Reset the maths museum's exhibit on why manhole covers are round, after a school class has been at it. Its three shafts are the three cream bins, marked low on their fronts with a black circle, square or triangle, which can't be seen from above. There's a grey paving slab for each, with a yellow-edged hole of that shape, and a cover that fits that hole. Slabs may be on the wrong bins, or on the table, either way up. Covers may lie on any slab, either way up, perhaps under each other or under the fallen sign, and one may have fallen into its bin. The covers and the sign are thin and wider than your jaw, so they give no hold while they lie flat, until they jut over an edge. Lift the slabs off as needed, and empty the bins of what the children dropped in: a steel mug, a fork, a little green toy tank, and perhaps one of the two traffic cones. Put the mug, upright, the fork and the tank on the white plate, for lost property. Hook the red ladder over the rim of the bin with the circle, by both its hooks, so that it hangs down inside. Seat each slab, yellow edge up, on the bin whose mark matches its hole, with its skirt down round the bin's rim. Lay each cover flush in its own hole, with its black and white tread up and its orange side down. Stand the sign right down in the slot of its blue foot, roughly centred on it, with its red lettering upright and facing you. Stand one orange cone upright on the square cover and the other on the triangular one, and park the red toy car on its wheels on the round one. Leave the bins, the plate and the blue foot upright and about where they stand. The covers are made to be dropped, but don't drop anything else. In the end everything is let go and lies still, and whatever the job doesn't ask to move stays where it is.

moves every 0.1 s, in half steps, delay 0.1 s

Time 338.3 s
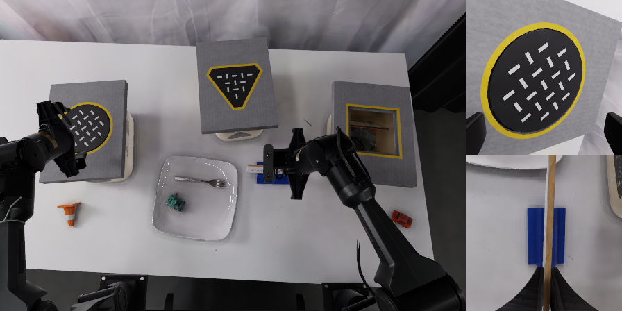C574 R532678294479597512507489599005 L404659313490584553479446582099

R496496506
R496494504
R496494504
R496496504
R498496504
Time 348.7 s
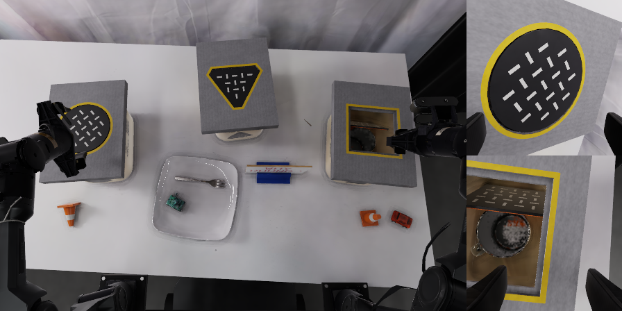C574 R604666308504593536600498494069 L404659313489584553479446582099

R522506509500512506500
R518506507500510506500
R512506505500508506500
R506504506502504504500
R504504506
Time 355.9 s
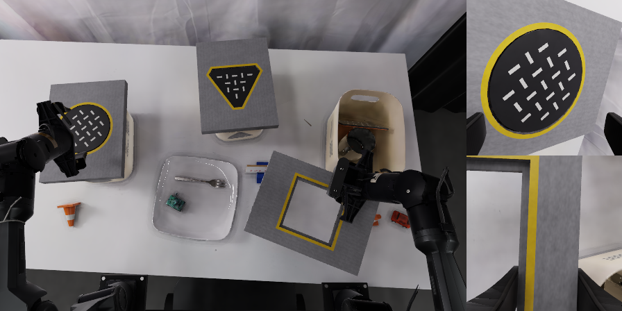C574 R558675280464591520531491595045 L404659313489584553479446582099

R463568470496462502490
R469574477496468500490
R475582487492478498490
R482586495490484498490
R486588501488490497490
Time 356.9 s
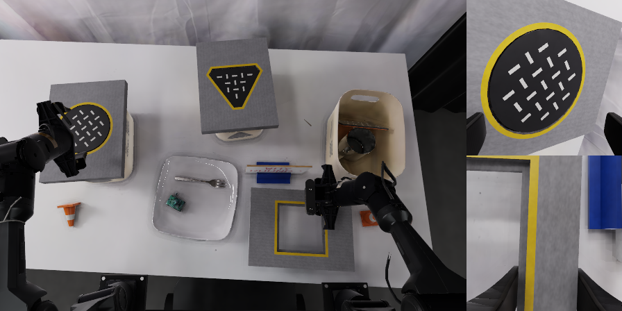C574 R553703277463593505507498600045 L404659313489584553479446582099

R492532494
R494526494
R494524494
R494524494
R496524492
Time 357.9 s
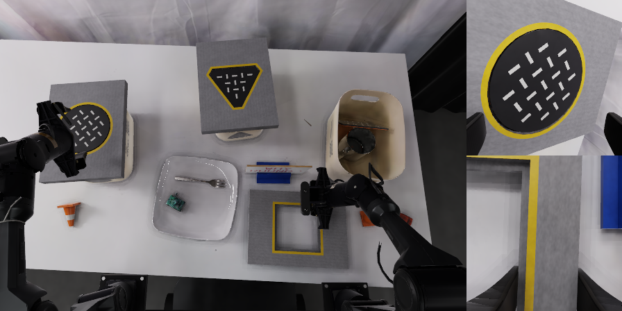C574 R552711277464593505507498600045 L404659313489584553479446582099

R496504490
R496504492
R496504492
R496504492
R496502494
R498502494
R498502496
hold
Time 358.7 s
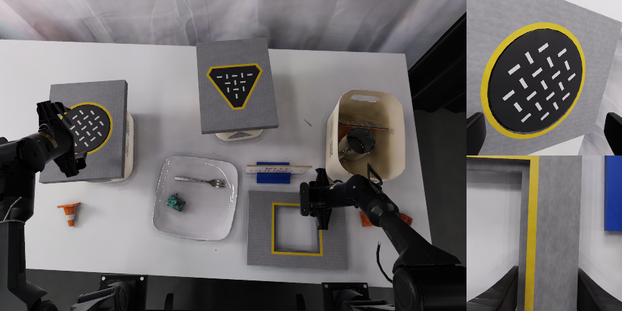C574 R552712277463593504506499600045 L404659313489584553479446582099

hold
R500500498498500500520
R500500498498500500520
R500500498498500500517
hold
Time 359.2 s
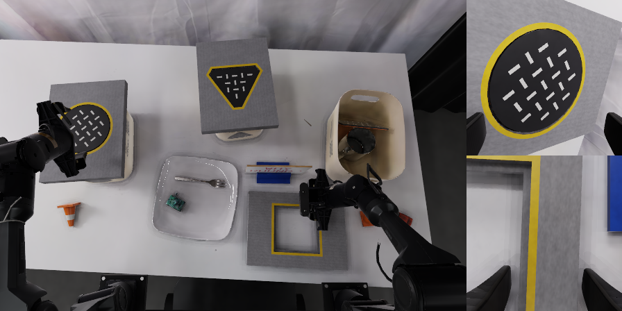C574 R552712276463593503506500600063 L404659313489584553479446582099

hold
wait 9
R500474502
R500452500
R502428500502500498500
R506416500504500498500
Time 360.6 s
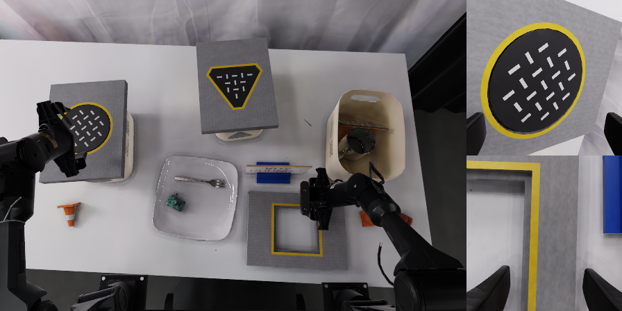C574 R551707276463593502507500600063 L404659313489584553479446582099

R517398511516500493492
R525386521524500491492
R538380544533502486489
R549380560535504484493
R558390577537506482490
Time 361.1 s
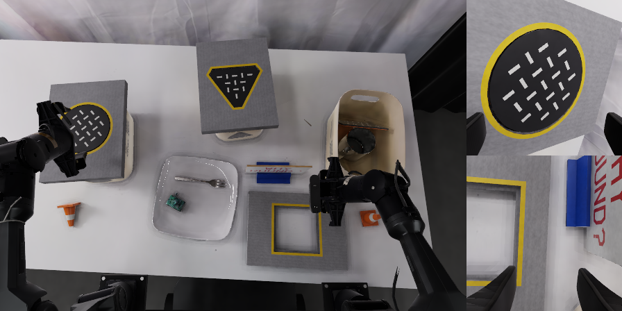C574 R555685282468593517506484599050 L404659313489584553479446582099

R562398585537508480493
R562422583533508480491
R562442577529510483494
R560456573525510485500
R545474554518508489500
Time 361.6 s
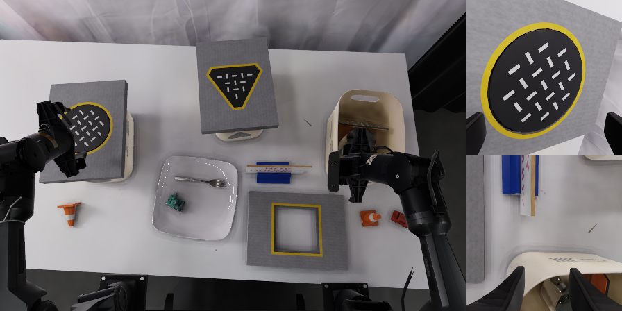C574 R566670297480591536506465593038 L404659313489584553479446582099

R547478560519508489500
R551478568521510489495
R560476579523512487500
R549480562519508489500
R551482562521508489500
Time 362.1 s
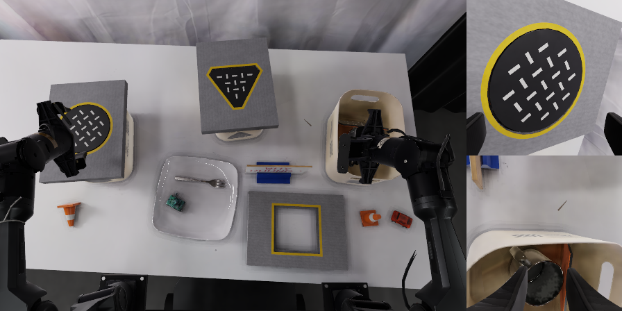C574 R574667309488588546508455589033 L404659313489584553479446582099

R555484567521510489500
R562482579525510487500
R551484564521508489500
R551486564521508489500
R555490567521508489500
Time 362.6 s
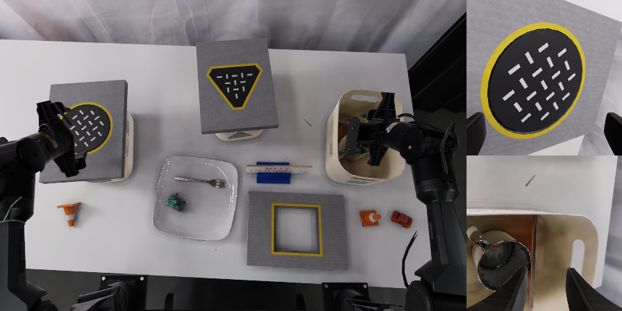C574 R582667320495584554510446584033 L404659313489584553479446582099

R564492577525510487500
R553490562521508489500
R542516546516506491500
R536540534512506493500
R529544529510504494500
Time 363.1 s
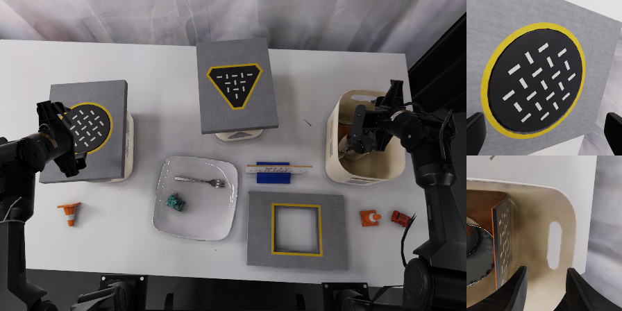C574 R590670331502579562510438578033 L404659313489584553479446582099

R520546501500504496500
R511536479492502498500
R507528470488502501500
R505522470488502503500
R507514476492502500500
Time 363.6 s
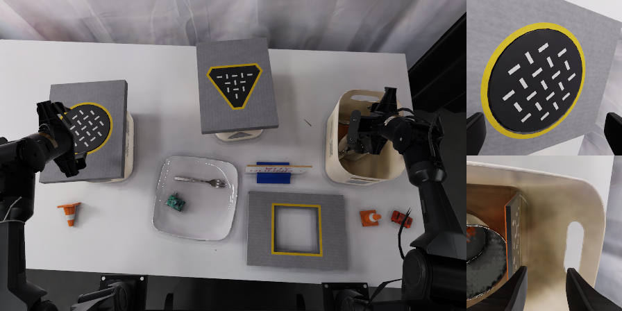C574 R590679328502582557510443582033 L404659313489584553479446582099

R507512480492502500500
R507508482494502500500
R507506480494502500500
R507506480494502500500
R507506480494502500500
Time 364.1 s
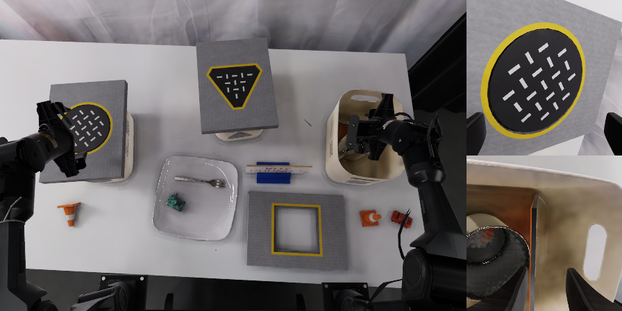C574 R590682325501586552511449585033 L404659313489584553479446582099

R507506482494502500500
R507504486
R508500490
R508496492
R510494494
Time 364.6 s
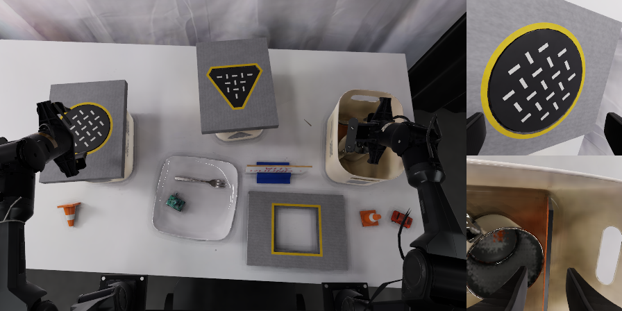C574 R590684323500587548511452587033 L404659313489584553479446582099

R510494496
R510492496
R508492496
R508494498
R504496500
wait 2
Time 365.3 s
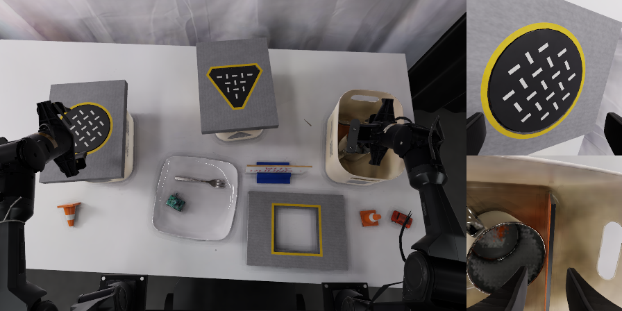C574 R591683322501587549512452587033 L404659313489584553479446582099

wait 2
R502510510
R503518516
R503520514
R501524514
R501524514
R501524514
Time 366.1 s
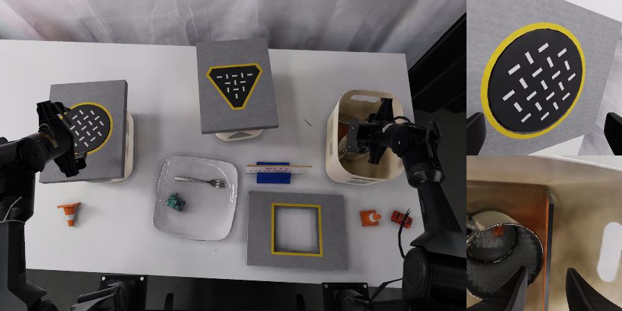C574 R591685324502587549512451586033 L404659313489584553479446582099

R501524514
R499522514
R499520514
R499516514
R499512512
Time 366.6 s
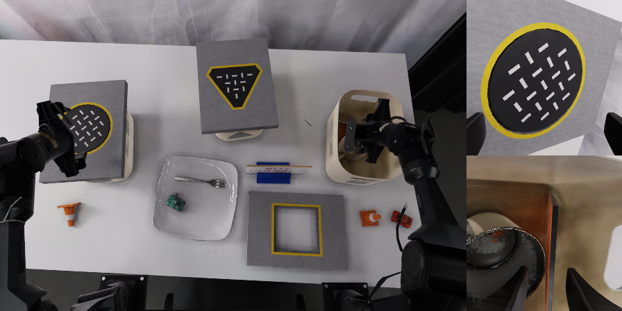C574 R592689325502587549512451586033 L404659313489584553479446582099

R496506510
R496502508
R496502508
R496502510
R496502508
R496500508
R496500506
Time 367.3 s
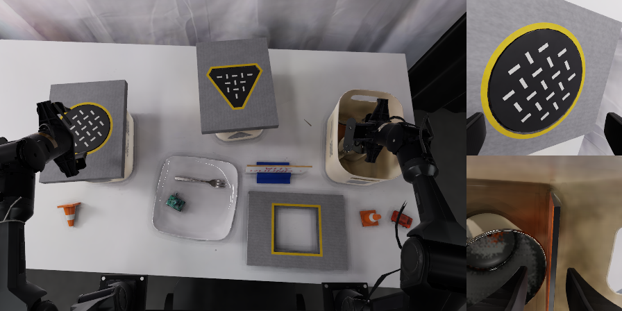C574 R592690326502587549512451587033 L404659313489584553479446582099

R498500504
hold
hold
hold
R498500500500500502467
R498500500500500502467
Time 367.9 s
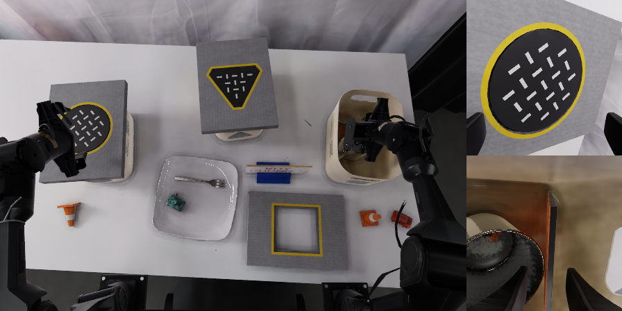C574 R592690326502587549512451586019 L404659313489584553479446582099

R498500500500500502482
hold
R498502496
hold
hold
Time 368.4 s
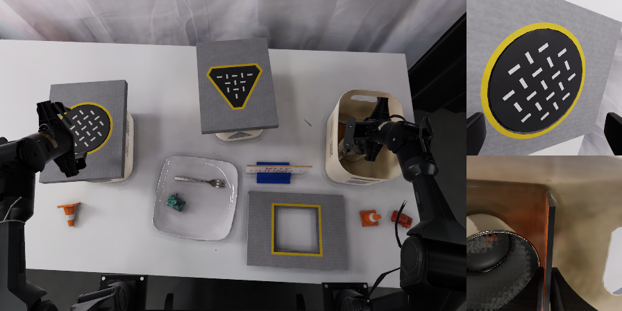C574 R592690327502587550512451586005 L404659313489584553479446582099

hold
hold
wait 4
R500484492
R499468488
R499442482
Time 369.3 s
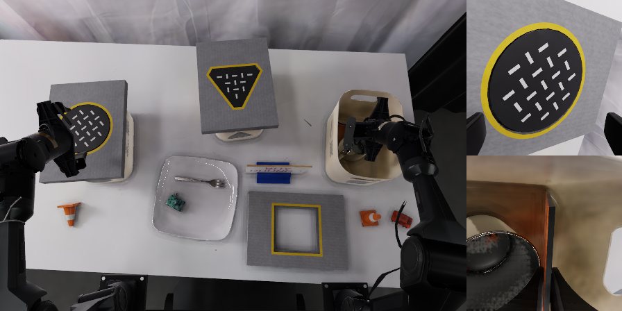C574 R591689325501588548512452587005 L404659313489584553479446582099

R501416480
R503396480
R505386480
R503380478508506494496
R501378474510510492496
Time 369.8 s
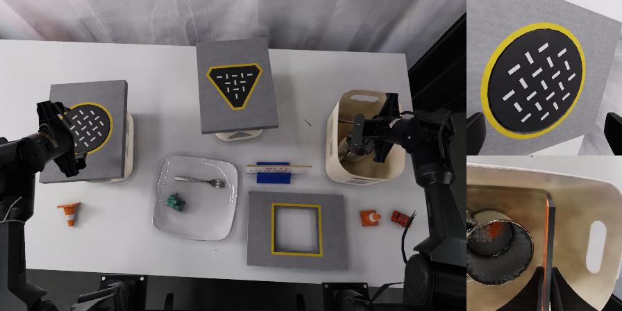C574 R589672321499588548512452587005 L404659313489584553479446582099

R493386476513512487496
R485396481515512485496
R477416487517512487496
R476428493517510487496
R460436498519508489496
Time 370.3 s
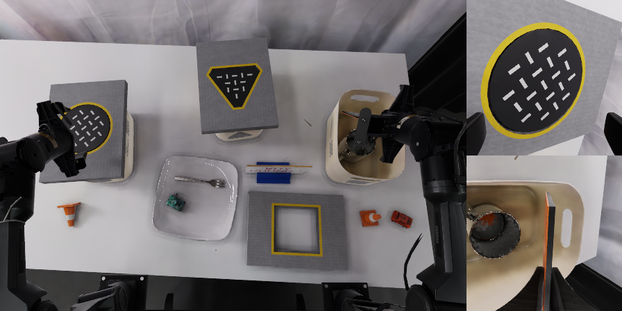C574 R585655317509584554514445582005 L404659313489584553479446582099

R444440499521506489496
R428448503522504493496
R422458504522502495496
R420468506520500495496
R446474507518500497496
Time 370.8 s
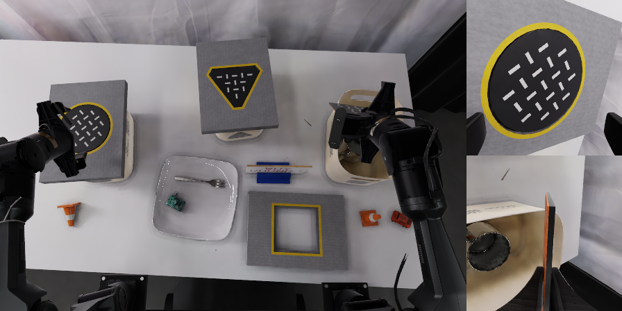C574 R570649316513578561513437577005 L404659313489584553479446582099

R446474511518498497496
R438476511520496499496
R422476512520494499496
R438478511518496499496
R436480511518494499496
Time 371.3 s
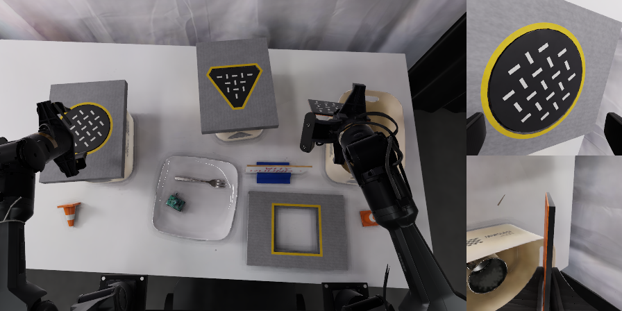C574 R556647316511573567510432573005 L404659313489584553479446582099

R431484513518494501496
R419488514520492501496
R437490513516494501496
R435490513516492499496
R429490513518492499496
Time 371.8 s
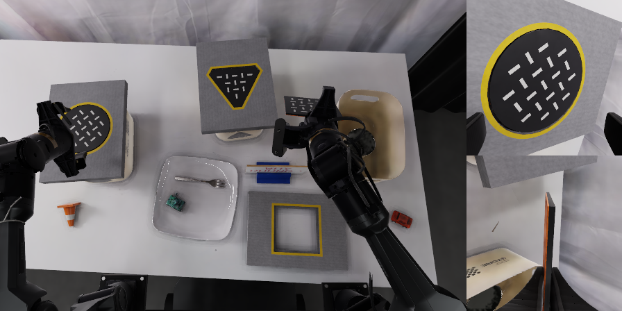C574 R543647316508569572508427568005 L404659313489584553479446582099

R415488514520490501496
R433486513518492501496
R431486513520492503496
R425484514522490503496
R410484512522488503496
